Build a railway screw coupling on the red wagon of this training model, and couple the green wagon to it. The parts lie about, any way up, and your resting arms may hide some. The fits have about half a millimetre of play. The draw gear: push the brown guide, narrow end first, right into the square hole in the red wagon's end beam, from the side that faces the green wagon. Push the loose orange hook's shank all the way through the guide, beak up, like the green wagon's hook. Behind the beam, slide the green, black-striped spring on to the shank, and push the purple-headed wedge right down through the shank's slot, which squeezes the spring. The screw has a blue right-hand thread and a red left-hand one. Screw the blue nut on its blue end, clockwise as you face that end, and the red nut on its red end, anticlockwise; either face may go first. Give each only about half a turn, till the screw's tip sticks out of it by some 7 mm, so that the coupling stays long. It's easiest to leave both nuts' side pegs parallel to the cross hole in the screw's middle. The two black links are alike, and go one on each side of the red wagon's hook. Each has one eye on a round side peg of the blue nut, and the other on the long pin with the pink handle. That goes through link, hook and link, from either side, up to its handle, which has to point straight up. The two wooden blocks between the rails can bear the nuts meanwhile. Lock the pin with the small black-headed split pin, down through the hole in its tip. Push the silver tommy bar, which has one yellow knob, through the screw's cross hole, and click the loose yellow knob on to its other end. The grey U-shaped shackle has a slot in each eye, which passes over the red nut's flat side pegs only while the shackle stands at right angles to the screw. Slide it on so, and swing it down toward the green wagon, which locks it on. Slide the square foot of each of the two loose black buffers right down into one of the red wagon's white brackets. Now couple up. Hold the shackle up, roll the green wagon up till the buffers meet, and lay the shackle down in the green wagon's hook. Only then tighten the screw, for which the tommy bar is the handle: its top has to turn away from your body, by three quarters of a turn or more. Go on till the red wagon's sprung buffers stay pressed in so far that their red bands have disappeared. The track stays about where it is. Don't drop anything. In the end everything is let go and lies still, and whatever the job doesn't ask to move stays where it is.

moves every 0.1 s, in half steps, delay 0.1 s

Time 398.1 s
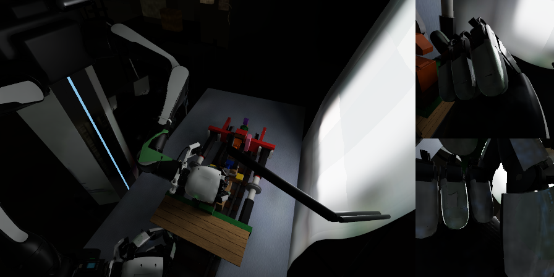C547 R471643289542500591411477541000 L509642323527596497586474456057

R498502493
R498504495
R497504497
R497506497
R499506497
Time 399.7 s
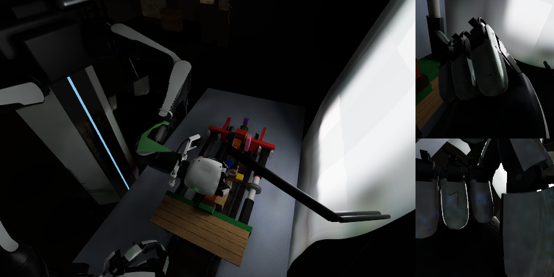C547 R467643280541511591412480542000 L510630324528596495584473453057

R484480478466500505500 L531448551485528499500
R484474480465500505500 L536456561488532498460
R483470481466500507500 L540456562491534497460
R482466485466500507500 L539460560491534497463
R482462485465500505500 L537464557492534497480
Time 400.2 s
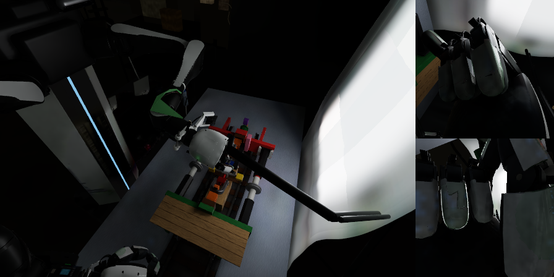C547 R462641275537542583412488546000 L516620335524594478568467434020

R481460489466500505500 L535472557494534498492
R478458490466500505500 L538474555496534499500
R477456492465500505500 L539480554501534498500
R477456494466500505500 L540484550501532498500
R477454498467500503500 L536490544502532501500
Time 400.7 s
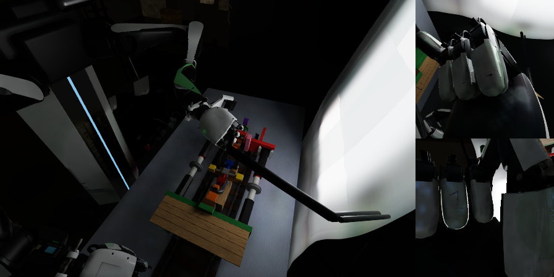C547 R456635272532567567411496546000 L522615343517594469546465418011

R477454498467500503500 L534494541506534500500
R477454500469502504500 L533500535508534501500
R478452501470502502500 L532504530510532501500
R484454505475500500500 L528510522513532500500
R485460507477500498500 L523514514512534502500
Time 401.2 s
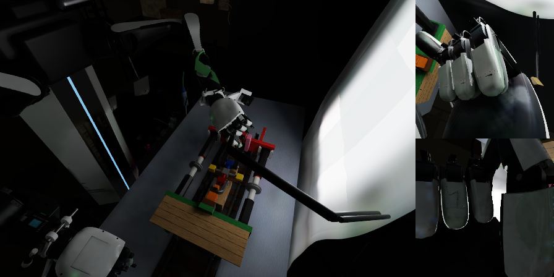C547 R449627269526587542411505545000 L527615349506596471519471406011

R487466508482502498500 L515520505513534506500
R489472509485502499500 L508524501513532513500
R489474507487500500500 L513526494518532504500
R491476507487500500500 L506530487519530507500
R490476505483502500500 L501534479521530507500
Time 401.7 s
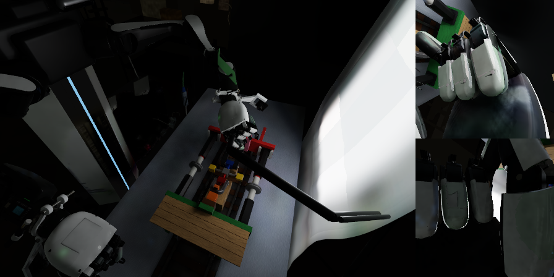C547 R445620268522595523410511542000 L530622351494599485491485402011

R488476504483502500500 L496536473520530509500
R486470504478500501500 L493540466522530510500
R482466498472500503500 L490544461523528512500
R482468498472502503500 L487542457521524512500
R487476502478502501500 L485536459518520508500
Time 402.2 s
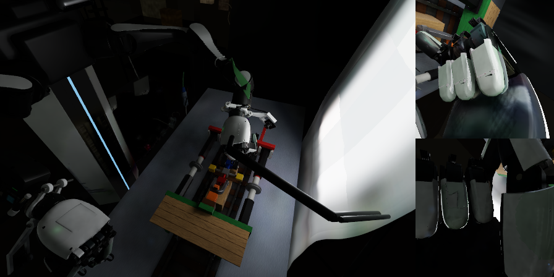C547 R440614267518598499409517537000 L529631345484599506469501405011

R490482503485502499500 L485530465514516507500
R491488501489502501500 L488522475511512506500
R494492500494502500500 L493520483507508505500
R497496501 L496518488506504502500
L499518491504502501500
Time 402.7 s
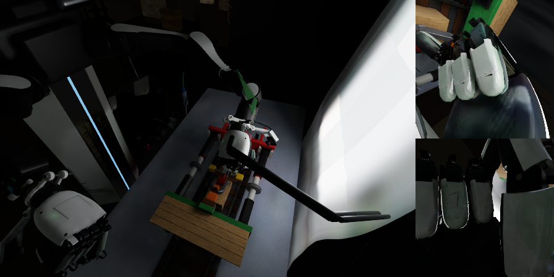C547 R438612267517598491409519536000 L527636340481597515461507408011

L499516491503504503500
L498518493503504503500
L496516492
L496514494504502501500
L497508497
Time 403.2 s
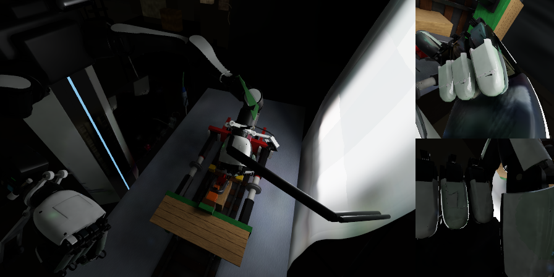C547 R438612267518598491409520536000 L527639339481596518459509409011

L499502497
hold
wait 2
L501516498
L503532499
L504542501
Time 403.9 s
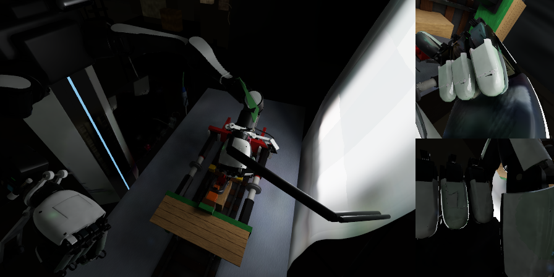C547 R438612267518598491409520536000 L528641338481596518458509409011

L506542502
L507540498
L509542499
L504532499
L501522503
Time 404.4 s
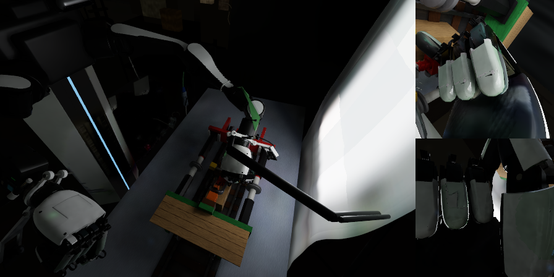C547 R438612267518598491409520536000 L529649338479596517458507409011

L499498502
L499484502
L501464503
L501450503
L503462499
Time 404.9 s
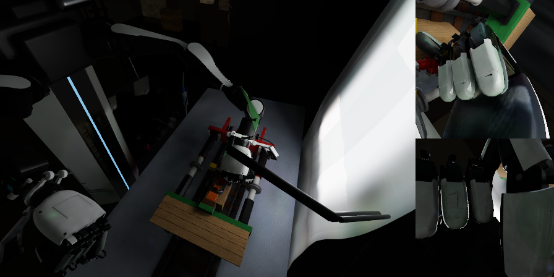C547 R438612267518598491409520536000 L529645338480596520459510409011

L504484499
hold
L501502504
hold
hold
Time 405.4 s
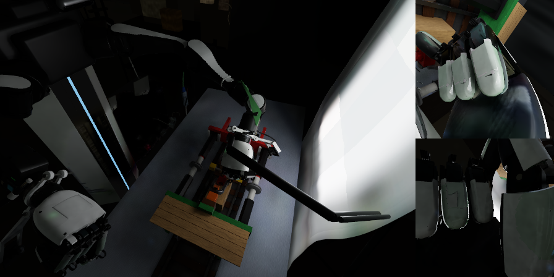C547 R438612267518598491409520536000 L529642338480596518459509409011

hold
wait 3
L515464488499502496527
L530430474498502489527
L500426483492500487520
L456444500491502489513
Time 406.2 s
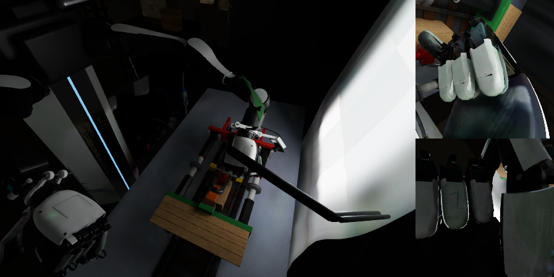C547 R438612267518598491409520536000 L533633335486598517461510409027

L446476515498506493509
L450496527498504493507
L447506530496500492505
L439512536498502495505
L437522535498504495500
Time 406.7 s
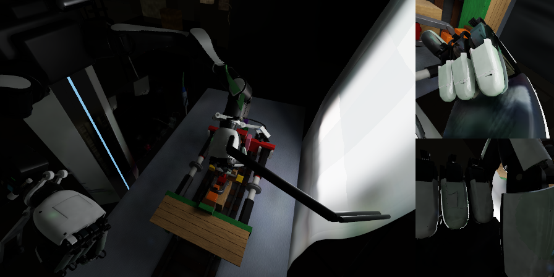C547 R438612267518598491409520536000 L518632341492598516458511410031

L447524530
L457524527499500496500
L467520522
L476512515
L484514509
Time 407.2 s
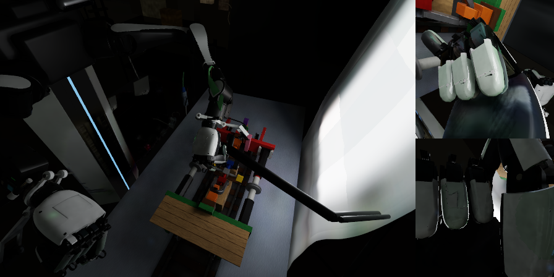C547 R438612267518598491409520536000 L509637346495599515457512410032

L492516506498500499500
L492518506
L492516506
L492514504
L493512502
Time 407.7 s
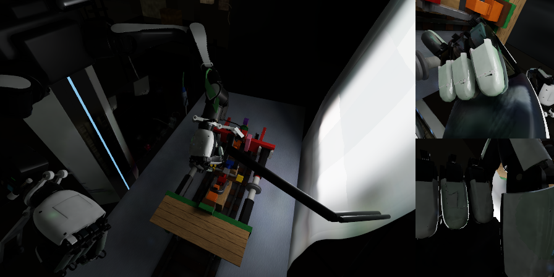C547 R438612267518598491409520536000 L507641348496599515457512410032

L493514502
L496510501
L497504501
hold
hold
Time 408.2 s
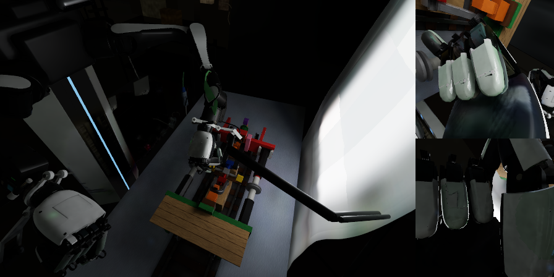C547 R438612267518598491409520536000 L506643348495599515457512410032

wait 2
L503508499
L504514499
L502518501501500498500
L503510499
L501510498
L503514499
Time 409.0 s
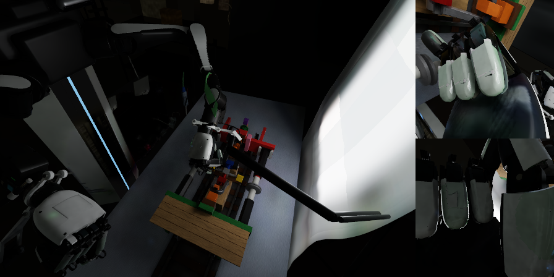C547 R438612267518598491409520536000 L506645348496599515457512410032

L504516501
L502514501
L501506498500498500467
L501502498500498500467
L501500498500500500480
